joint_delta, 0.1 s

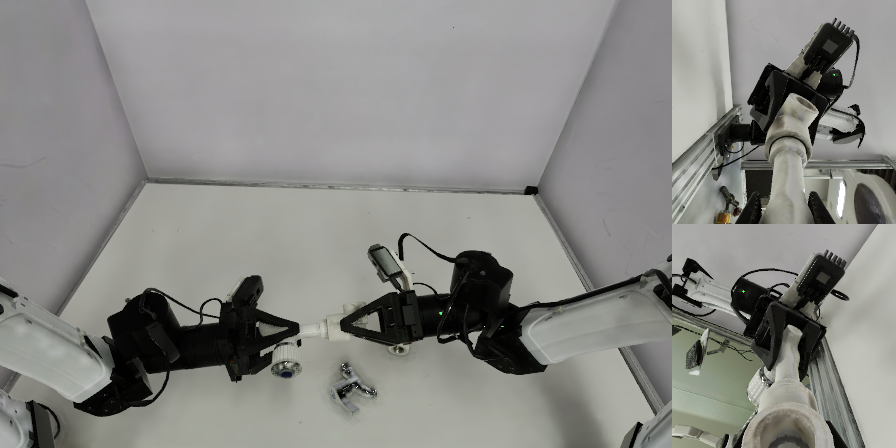R joints 49 94 33 55 -49 57, 165 -19 200, -14 99 -6, 49 1 -87, 38. L joints -54 88 14 77 27 -93, 150 61 194, 16 -99 5, 0 5 100, 27. Camera -165 -2 682, 75 1 -66, 3 -100 2

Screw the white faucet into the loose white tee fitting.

R500497501499501415462 L501498508497501506473
